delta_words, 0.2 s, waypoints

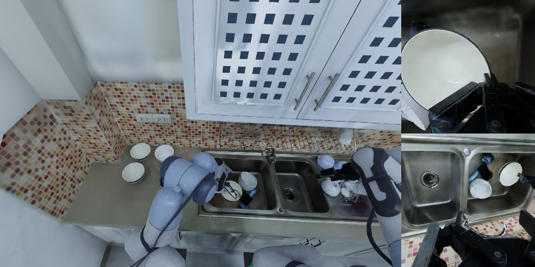R 589 778 415, -32 91 25, -95 -32 -3, 88. L 140 1187 546, 14 99 -3, -98 14 12, 4. Camera 1345, 0 74 67, 100 0 0

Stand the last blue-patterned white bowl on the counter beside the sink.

R right 0 L right 4 up 14 away 1 tipright 1 close 4
